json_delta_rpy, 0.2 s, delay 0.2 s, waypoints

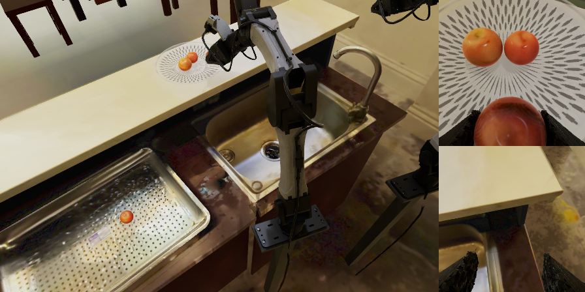R 446 -261 366, 81 3 -59, 4 -100 0, 51. L 500 292 294, 56 54 -63, 68 -73 -3, 45. Camera -278 487 814, 62 -15 -77, -31 -95 -6

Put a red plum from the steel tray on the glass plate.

{"right": {"position": {"x": -0.6, "y": 0.1, "z": -0.2}, "rotation": {"roll": -0.1, "pitch": 0.3, "yaw": 0.1}, "grip": 0.54}, "left": {"position": {"x": 13.7, "y": 16.6, "z": 0.0}, "rotation": {"roll": 1.5, "pitch": -2.4, "yaw": 0.7}, "grip": 0.45}}
